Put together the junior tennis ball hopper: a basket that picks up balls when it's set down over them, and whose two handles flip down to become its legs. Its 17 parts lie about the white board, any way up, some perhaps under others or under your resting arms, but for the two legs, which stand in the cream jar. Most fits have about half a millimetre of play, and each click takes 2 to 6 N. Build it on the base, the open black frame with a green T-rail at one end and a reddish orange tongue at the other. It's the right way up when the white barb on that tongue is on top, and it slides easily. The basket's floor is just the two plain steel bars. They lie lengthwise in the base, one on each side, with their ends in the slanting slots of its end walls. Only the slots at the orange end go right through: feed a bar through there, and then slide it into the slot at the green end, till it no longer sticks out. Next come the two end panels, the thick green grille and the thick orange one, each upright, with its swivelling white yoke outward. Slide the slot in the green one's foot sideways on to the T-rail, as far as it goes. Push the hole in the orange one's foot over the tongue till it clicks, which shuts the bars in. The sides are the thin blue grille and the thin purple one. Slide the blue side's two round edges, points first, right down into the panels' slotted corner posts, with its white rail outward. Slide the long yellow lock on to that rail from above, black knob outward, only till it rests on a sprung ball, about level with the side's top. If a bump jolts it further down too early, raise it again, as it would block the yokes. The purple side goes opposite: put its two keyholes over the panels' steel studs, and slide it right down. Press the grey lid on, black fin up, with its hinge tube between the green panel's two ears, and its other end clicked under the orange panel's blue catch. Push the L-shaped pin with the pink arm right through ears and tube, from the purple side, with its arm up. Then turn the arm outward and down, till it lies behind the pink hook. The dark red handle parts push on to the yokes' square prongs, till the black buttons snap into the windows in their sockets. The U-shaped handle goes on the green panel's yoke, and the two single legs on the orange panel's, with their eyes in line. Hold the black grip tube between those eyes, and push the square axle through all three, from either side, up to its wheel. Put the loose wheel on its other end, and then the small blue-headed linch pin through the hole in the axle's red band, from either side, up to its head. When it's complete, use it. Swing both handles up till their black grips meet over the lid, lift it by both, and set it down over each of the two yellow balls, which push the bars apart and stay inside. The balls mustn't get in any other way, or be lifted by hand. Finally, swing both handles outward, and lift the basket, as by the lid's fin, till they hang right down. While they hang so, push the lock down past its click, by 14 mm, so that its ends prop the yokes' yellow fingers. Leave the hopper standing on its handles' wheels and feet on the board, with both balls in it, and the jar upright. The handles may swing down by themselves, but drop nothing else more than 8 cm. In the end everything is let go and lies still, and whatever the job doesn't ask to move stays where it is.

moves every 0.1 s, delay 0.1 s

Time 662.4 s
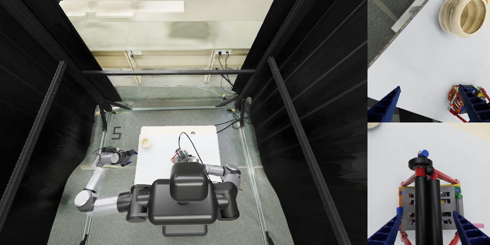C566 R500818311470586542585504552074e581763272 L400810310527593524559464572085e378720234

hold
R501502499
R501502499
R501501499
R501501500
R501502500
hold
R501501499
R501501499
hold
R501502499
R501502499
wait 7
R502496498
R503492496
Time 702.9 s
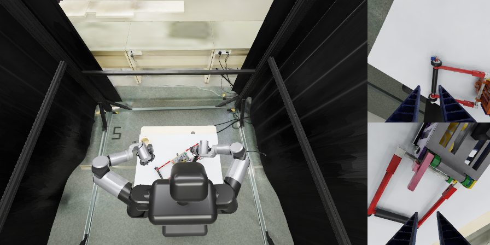C566 R525835328478597509409476534029e587723300 L432815300493600495578508562028e388711275

R491495494502482499500
R490495493502482499500
R490495493502482499500
R489495492502481499500e499502500
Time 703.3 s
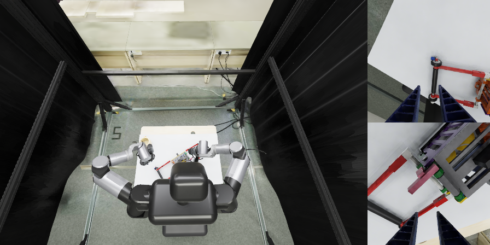C566 R522833325478597507403477507029e586721301 L432815300493600495578508562028e388711275

R490495493502481499500e500504499
R489495492501482500500
R491495494502482499500
R490495494502482499500
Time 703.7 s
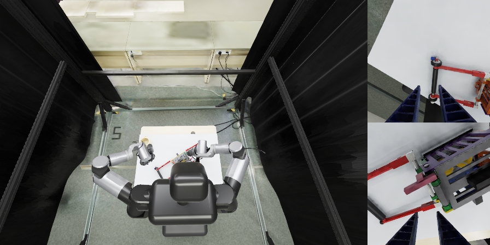C566 R518831323478597504404479479029e586721301 L432815300493600495578508562028e388711275

R490495493502482500500
R490495494502481500500e500502500
R491496494502481500500e500504499
R490496494502483501500
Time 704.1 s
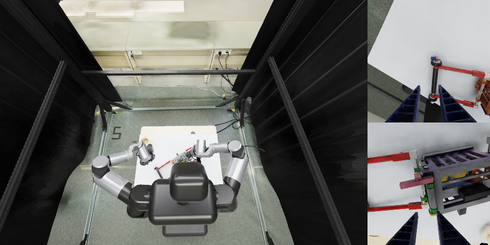C566 R515828320478598501414481452029e584719302 L432815300493600495578508562028e388711275

R491495494502482500500
R491495494502481500500
R491495495503482501500
R492496495503482500500e498503500
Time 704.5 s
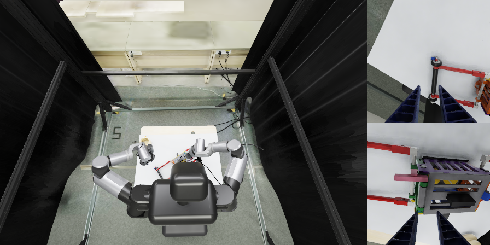C566 R511826318477597499431483430029e582718303 L432815300493600495578508562028e388711275

R491496494502482500500e498504500
R490496494501482501500
R492496495502482501500
R492496496503482501500
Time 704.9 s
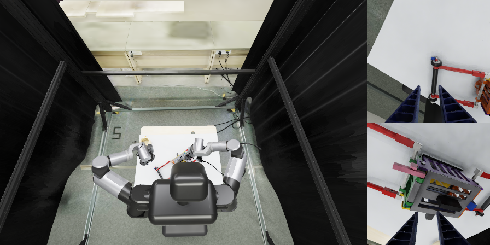C566 R508824316478597496453486413029e581718303 L432815300493600495578508562028e388711275

R493497495502482501500
R493497496502482501500
R494497497503482501500
R494497497503482502500
